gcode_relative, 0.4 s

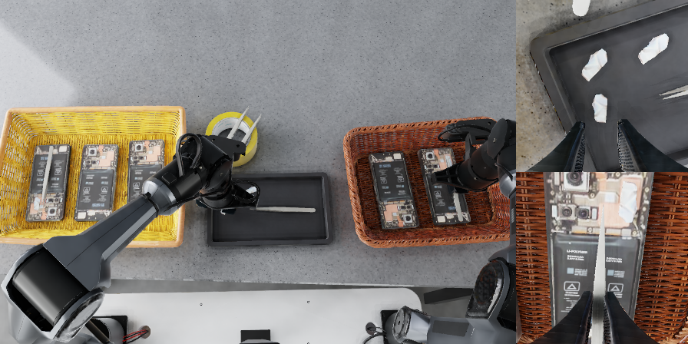R 266 -398 55, 3 0 -100, 6 -100 1, 8. L 243 60 48, 2 -2 -100, -28 -96 2, 24. Camera -1 4 861, 35 -2 -94, -2 -100 1

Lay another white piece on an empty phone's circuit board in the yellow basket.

T1 G91 G1 X1.9 Y2.0 Z-12.3 A0.8 B2.1 C0.0 S1.5
T2 G91 G1 X-1.2 Y-0.5 Z-17.4 A1.1 B1.5 C0.1 S24.5
